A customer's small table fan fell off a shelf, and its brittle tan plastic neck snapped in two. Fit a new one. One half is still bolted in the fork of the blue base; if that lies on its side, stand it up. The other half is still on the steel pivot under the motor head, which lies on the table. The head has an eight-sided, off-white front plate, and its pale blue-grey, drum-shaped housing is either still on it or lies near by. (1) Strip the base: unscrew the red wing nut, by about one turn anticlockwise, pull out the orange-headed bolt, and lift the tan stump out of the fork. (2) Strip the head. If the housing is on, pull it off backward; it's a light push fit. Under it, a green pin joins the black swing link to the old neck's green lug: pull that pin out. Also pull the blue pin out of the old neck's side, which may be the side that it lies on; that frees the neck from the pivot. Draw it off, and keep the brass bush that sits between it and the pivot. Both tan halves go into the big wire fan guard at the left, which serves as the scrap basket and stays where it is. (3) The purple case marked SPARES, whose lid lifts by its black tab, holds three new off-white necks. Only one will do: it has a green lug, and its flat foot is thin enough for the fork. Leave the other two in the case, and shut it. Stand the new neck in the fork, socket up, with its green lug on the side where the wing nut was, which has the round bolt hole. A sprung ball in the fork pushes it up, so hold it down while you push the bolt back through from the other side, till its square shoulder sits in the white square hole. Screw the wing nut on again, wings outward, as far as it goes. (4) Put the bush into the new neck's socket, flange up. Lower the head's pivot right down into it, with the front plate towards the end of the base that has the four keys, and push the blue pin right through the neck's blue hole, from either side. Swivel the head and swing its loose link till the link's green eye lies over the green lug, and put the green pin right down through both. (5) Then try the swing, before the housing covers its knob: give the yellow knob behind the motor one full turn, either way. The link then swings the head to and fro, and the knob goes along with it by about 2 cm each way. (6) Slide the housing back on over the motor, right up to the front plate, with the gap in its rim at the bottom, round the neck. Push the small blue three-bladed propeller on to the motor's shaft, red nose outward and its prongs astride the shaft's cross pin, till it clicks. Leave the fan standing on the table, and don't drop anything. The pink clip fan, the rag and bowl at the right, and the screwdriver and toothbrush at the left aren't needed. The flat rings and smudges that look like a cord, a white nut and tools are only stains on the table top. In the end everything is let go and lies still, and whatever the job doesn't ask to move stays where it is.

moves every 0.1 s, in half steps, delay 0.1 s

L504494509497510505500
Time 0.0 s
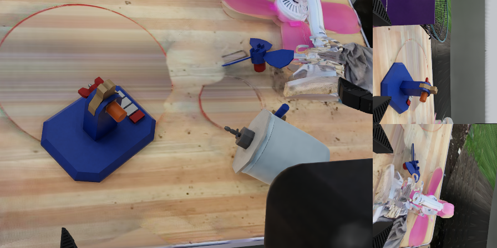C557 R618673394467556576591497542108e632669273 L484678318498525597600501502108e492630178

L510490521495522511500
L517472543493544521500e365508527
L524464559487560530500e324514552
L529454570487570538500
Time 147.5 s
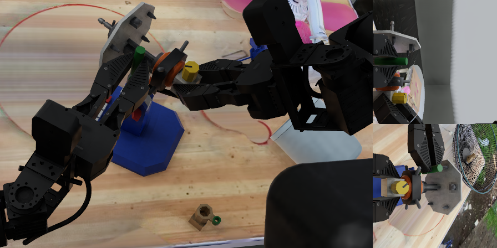C557 R536657364443572540558500582030e645631325 L518649366542500591591502458013e428608281

R500504498
R500504498 L503502503
R500504498 L505502507
R500504498 L504502509
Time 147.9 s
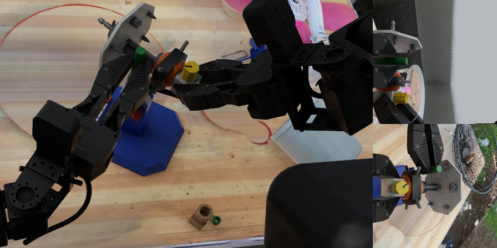C557 R536657364443572540558500582030e645631325 L518650367543500590590502457013e428609282

R500504498 L504502509
R500504498 L504502509
R500504498 L504500509
R500504498 L503500507
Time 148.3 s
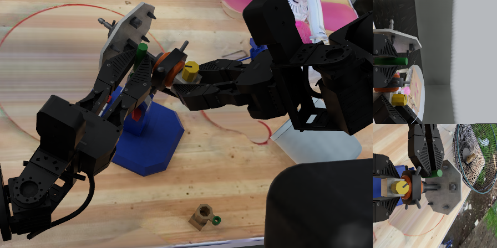C557 R536657364443572540558500582030e645631325 L519650369542500591591502458013e429609283

R500504498
R500504498 L502506500
R500504498 L502510500
R500504498 L500512498
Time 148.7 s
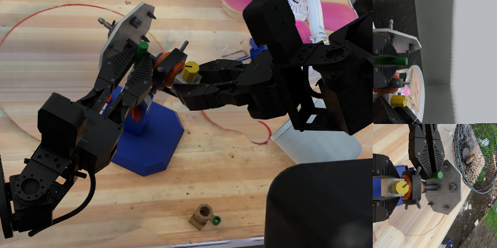C557 R536657364443572540558500582030e645631325 L519650369542500591591502458013e429609284

R500504498 L500514500
R500504498 L500510500
R500504498 L500504500
R501504496
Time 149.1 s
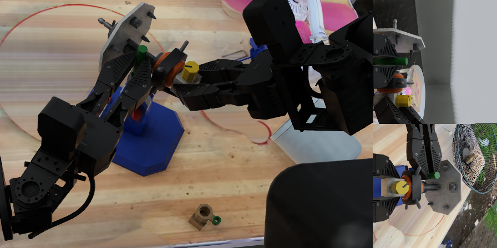C557 R536657364443572540558500582030e645631325 L519652369542500591591502458013e430610285

R501504496
R500504498
R500504498
R500504498
R501504496
R501504496
R500504498
R500504498
R500504498
R501504496
R501504496 L500506500
R500504498 L500512500
R500504498 L502514500
R500504498 L500512500
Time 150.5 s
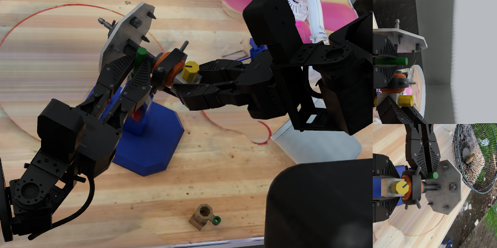C557 R536657364443572540558500582030e645631325 L519653369543500591590502457013e430611285

R501504496 L500506500500500500514
R501504496 L500504500500500500509
R500504498 L500504500500500500507
R500504498 L502502498
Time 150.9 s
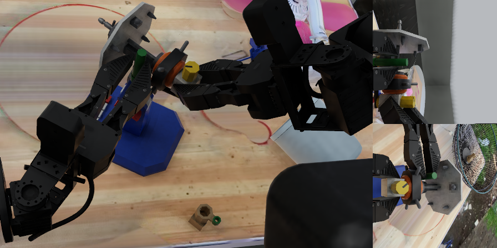C557 R536657364444572540558500582030e645631325 L519654369542500591591501458019e430612285

R498504498 L502502498
R498504498 L502502498
R500504498 L504502499
R500504498 L504502499
R500504498 L502502498
R499504496 L503502497
R499504496 L505502497
R500504498 L502502498
R500504498 L502502498
R499504496 L504502499
R499504496 L504502499
R500504498 L503502497
R500504498 L503502497
R499504496 L502502498
R499504496 L502502498
R500504498 L503502497
R500504498498498500521 L497502485
R499504496498498500521 L492502473
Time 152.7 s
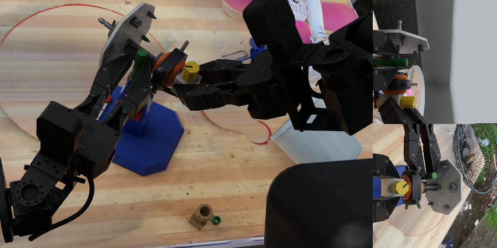C557 R536657363444573539557500582031e645631325 L519654369542499591591501458019e430612285

R500498500500500500517 L479502450
R499490504502502502507 L468498433
R499488506 L483456459485492503500
R497488505 L504410491474486506500
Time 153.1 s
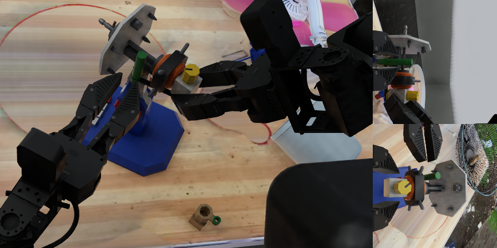C557 R537659362444574538557501582049e645631325 L514654360541503591591501459020e426610276

R506478501 L529364500476488505500
R513466495 L529366500476488505500
R531450491500506508500 L538392505472486506500
R542440487498510516500 L545418510470482507500
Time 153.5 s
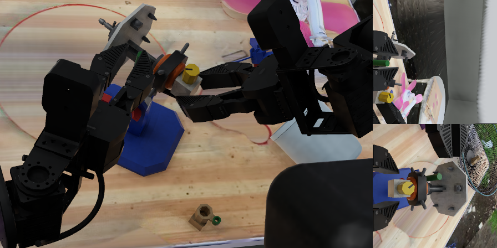C557 R539656360444574537557502582049e648630323 L516636361529527592596496471020e423595267

R554456496489524532500 L555448511467482511506
R555476500481532547500 L558462513465480510506
R556494505480534545500 L560474518461478510519
R551498499481530537500 L559478520459478507516e600418576
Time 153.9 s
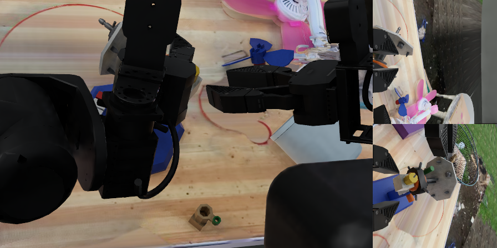C557 R548649359433562540566525571049e665629308 L525631362511556582599496489026e436573285

R545498500487524532500e571454403 L554514514452480505516e589454569
R545498500492522527500e559450411 L551552510441484505509
R547502500497520522500 L535558508452488503505
R546500498497520522500 L522542511469492501500
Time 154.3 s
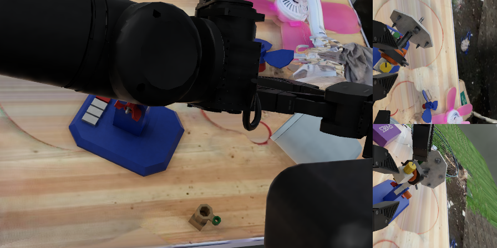C557 R557648359427550547568546557049e677624287 L534638363498583556600500503042e452563298

R560498499500526527500 L507524504484496500500e508534528
R571492504505532530500 L502506502e494534517
R596496503513536532506
R610494503520540531506
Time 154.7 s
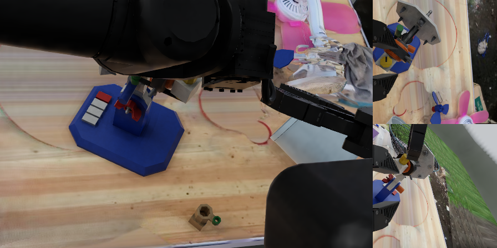C557 R568648359428534561567557547049e674634260 L536642364497589546600501506043e456568304

R618500502522536519522
R611498501529526509520 Le495516505
R604502503532518495535 Le494518507
R600512504531516491526
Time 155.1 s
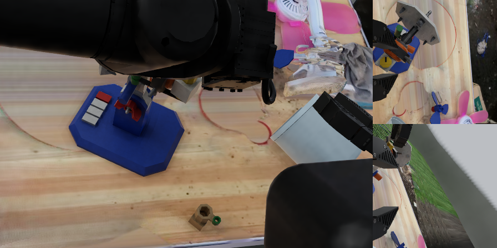C557 R589647359438513577569556546071e659638228 L536642364497588546600501506043e455569304

R589532504530508486529
R580556502526502483518
R569586503523494479514
R560606506522488476507
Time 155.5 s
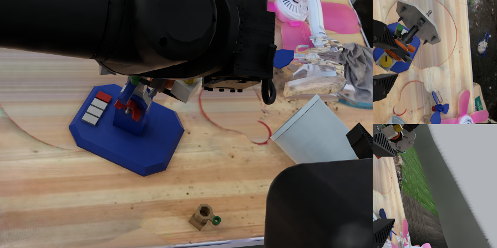C557 R604656358440503580575538554102e652639221 L536642364497589546600500506043e455570304

R554624508520486476500
R549628509518484473500
R545624508516484473500
R545616510518484475500 Le497512503
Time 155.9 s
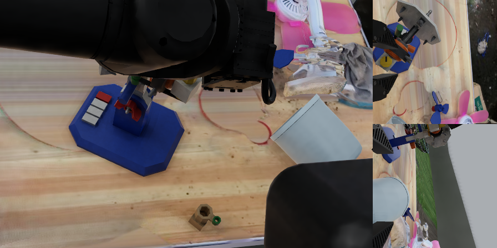C557 R614682358431505572572517567107e651648229 L536642364497589546600501506043e455570305

R534582512514488483500 Le497512503
R523550516509494488500
R511516513508498494500
R506498510
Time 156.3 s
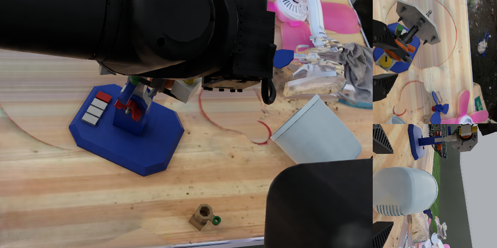C557 R619699358426509567568505574107e650655240 L536642364497589546600501506043e454572305

R503490507
R501490506
R501490506
R503490507
R503490507
R503490507
R503490507
R503490507
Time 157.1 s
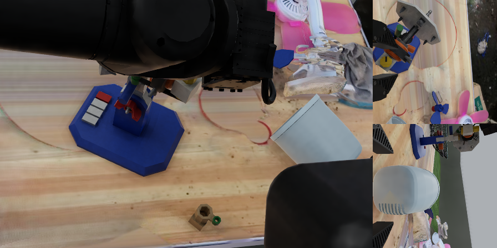C557 R620699358426509567568504574107e650655241 L536642364497589546600501506043e454572305

R501492504
R502492502
R502492502
R503494503
R503494503
R503494505
R503494505
R503494503
R503494505
R503494505
R493494513 L500510500
R485496521 L502518498502496500500
R472498533 L503526495502496502500
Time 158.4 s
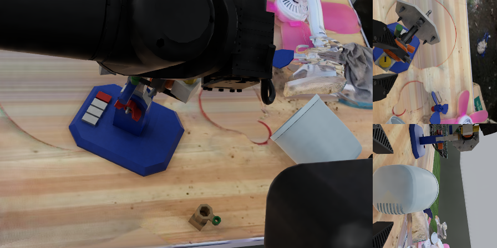C557 R619699359426509567568504574107e650656242 L536643365497588547600500507043e455572305

R467498538 L504528491502498502500
R472496533 L501518494502498500467
R480494524 L499508496500500502467
R493494515502502500477 L500502498500500502475
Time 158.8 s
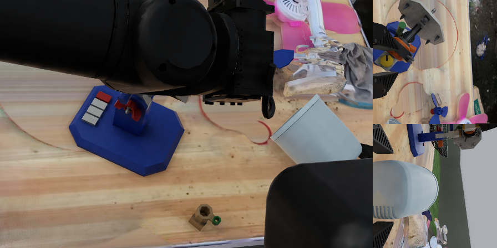C557 R613700365426509567568503574107e649658245 L537646364495588548600501509029e456573307

R498494508502502500477 L500502498500500500490
R501494504502502500480 L500502498500500500492
R501494504502500500490 L500502498500500500492
R501494504502500500490 L500500500500500500492
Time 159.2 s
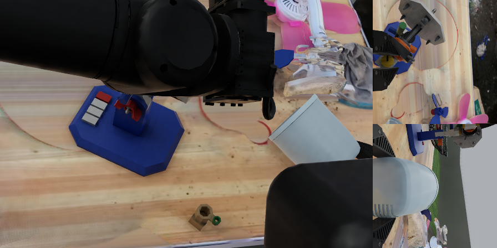C557 R612700366427508568568504573095e648658245 L537646364495588548600501509020e456573307

R501494504502500500490
R502494502
R502494502
R502494502 L503502503500516502490
R502494502 L507502506500534502490
R502494502 L509500512498552502490
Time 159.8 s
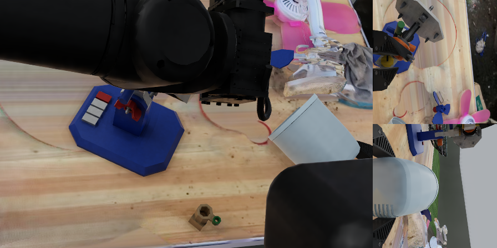C557 R612700366427508567568504573095e648659246 L537647364498587548600502500020e455573306

R502494502 L511500517498562502490
R502496502 L510500521498568502490
R502496502 L509500523498570502490
L505500522495566503490
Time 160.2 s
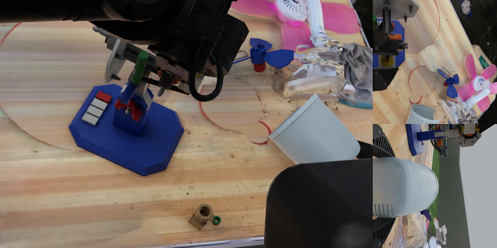C557 R612700366427508567568504573095e648659246 L540646367519588544589504455020e452573303

L505500522495560503490
L504500517498552502490
L503500515498548502490
L504502511498546502490
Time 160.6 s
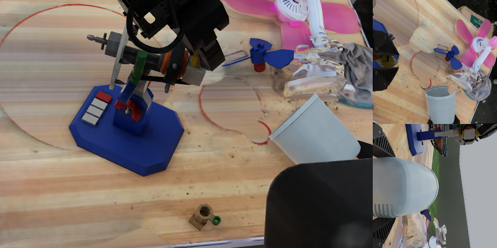C557 R612699366427508568568503573095e648659246 L541646371534589530561503421020e454574306

L504502509500544502490
L503502507500546502490
L501502504498550502490
L500502502498560502490
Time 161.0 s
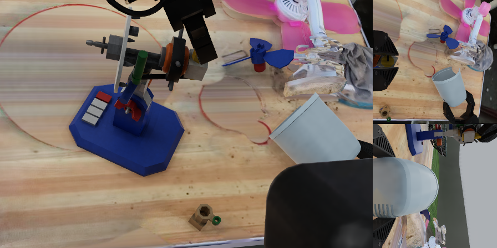C557 R612699366427508568568503573095e648659246 L542646372541590516530503405020e457575308

L500502502500568502490
L500504502500560502490
L500502502500548502490
L500502502500526500525
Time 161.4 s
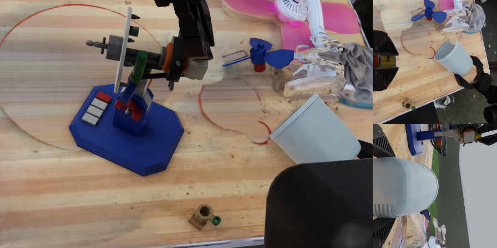C557 R612699366427508568568503573095e648659246 L542646372543590496486502401020e461576311

L499502504500506500525
L500502502500500500520
L500502500498500500508
hold
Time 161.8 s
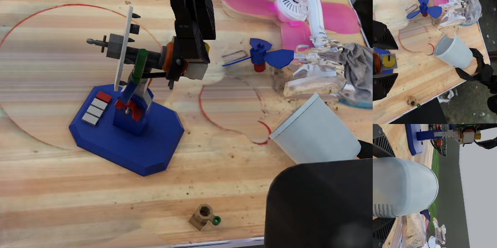C557 R612699366427508568568503573095e648659246 L542646373542590493480502402042e462577312

hold
L503500497
L503500497
L502496498502482500500
L502492500502462500500
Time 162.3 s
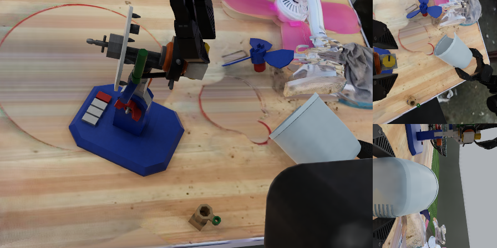C557 R612699366427508568568503573095e648659246 L542647373543590494483502402043e462577312

L498486498502444500500
L500486498502432498500
L499490496502438500500
L501494496502448500500
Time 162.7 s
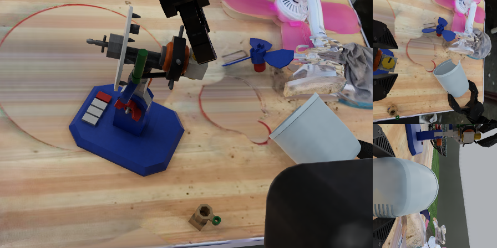C557 R612699366427508568568503573095e648659246 L542645374542590513526502403043e458574308

L502496498502454498500e491520502
L500498498500458498500e491522504
L500498498500460498500
L497496503502460498500
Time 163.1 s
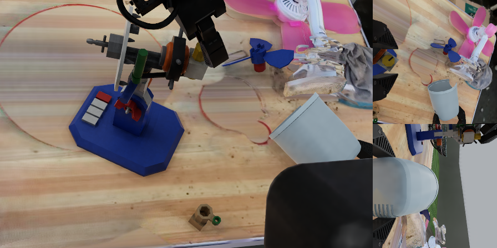C557 R612699366427508568568503573095e648659246 L542645373535590527557503418043e456576308

L497498503502452498500
L496502501502448500500
L494508501502440500500
L494512501502432500500
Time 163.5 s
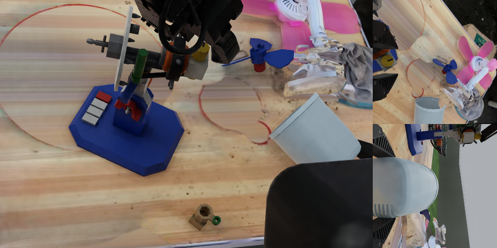C557 R612699366427508568568503573095e648659246 L541644374524589540583503444043e455576308

L497516493500444500500
L502514492500458500500
L501510494500478500500
L504506493
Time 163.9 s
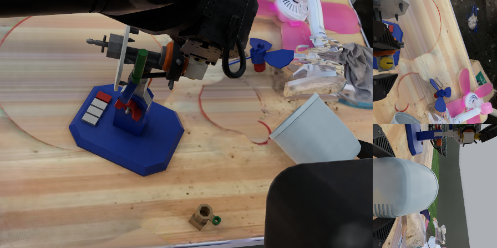C557 R612699366427508568568503573095e648659246 L540646375508588547598503478043e456577308

L501502496
hold
hold
L502502502498496502500
L501502506494492501500
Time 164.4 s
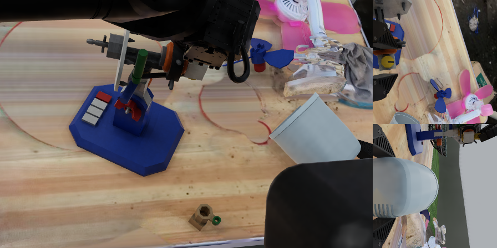C557 R612699366427508568568503573095e648659246 L541646374507588546598503480043e456577308

L501502506496494501468
L499500504500498500468
L502502500500500500475
L500500500500500500490
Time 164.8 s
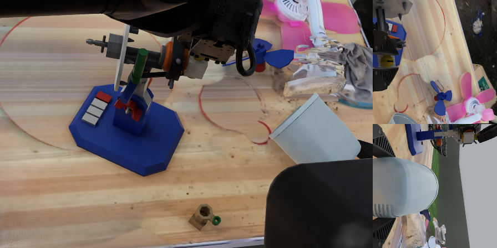C557 R612699366427508568568503573095e648659246 L541646375505589545599503483021e458577309

L500500500500500500491
L500500500500500500491
L500500500500500500491
L500502498498522500490
L503502497498542500490
L499500496496558499490
L500500492496570499490
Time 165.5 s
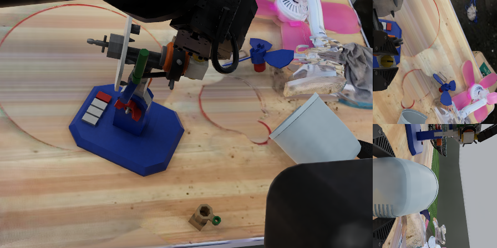C557 R612699366427508568568503573095e648659246 L541647374514589542592503462020e457577309

L498498491496566499490
L498498491496558499490
L498500491498550500490
L498500491498544500490
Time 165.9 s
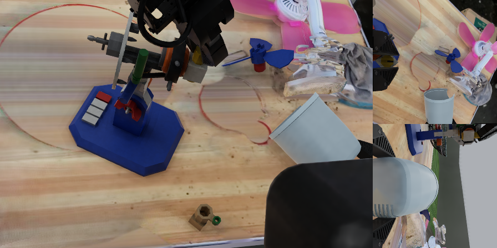C557 R612699366427508568568503573095e648659246 L542647372532590530565502424020e456578309

L498500489498542500490
L498500489498542500490
L498500489500546500490
L499502487500548502490
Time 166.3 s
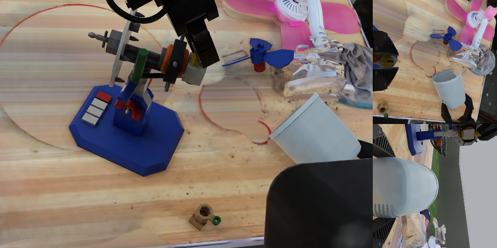C557 R612699366427508568568503573095e648659246 L542646371540590517537501407020e456580309

L495502485498558502490
L495502487498566502490
L493502486498570500490
L493502486498574500490
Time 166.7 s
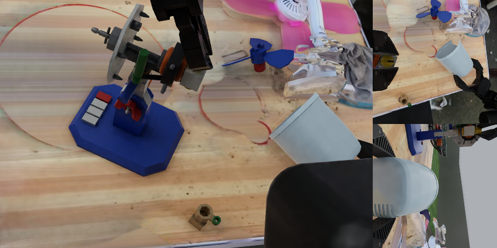C557 R612699366427508568568503573095e648659246 L541647367543590497493500400020e457580310

L492500490498574500490
L494500492498574500490
L495500495498564500490
L496500499500552500490
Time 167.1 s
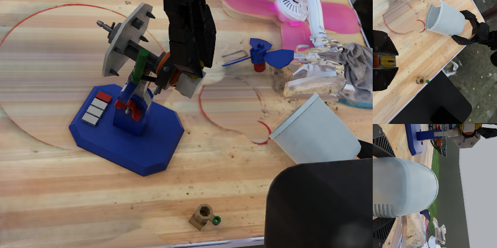C557 R612699366427508568568503573095e648659246 L539647364534590474442498418020e465584315

L500500502500526498524
L501500504500506498524
L500500502500500500520
L500498502500500500509
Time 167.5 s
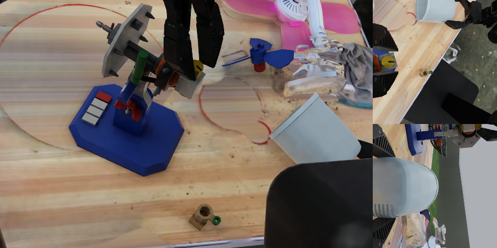C557 R612699366427508568568503573095e648659246 L539647363529590468429498430038e471588319

hold
hold
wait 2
L502498500500480500500
L502494502502460500500
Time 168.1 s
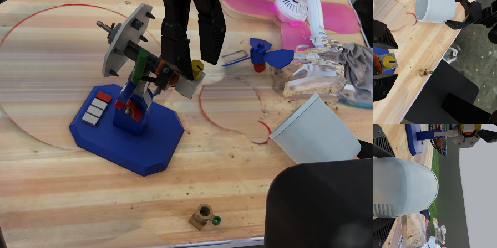C557 R612699366427508568568503573095e648659246 L540647364531590469431498428043e470587318

L496488499502440500500
L497486497502428500500
L493492494503422503500e442448450
L495496493503422503500e456458457
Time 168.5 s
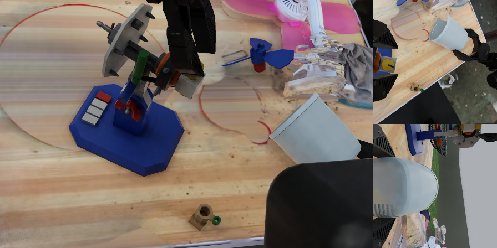C557 R612699366427508568568503573095e648659246 L540645365542590487472500404043e459580311

L494500492501428504500
L495498495502434502500
L498496498504444501500
L498496498502452500500
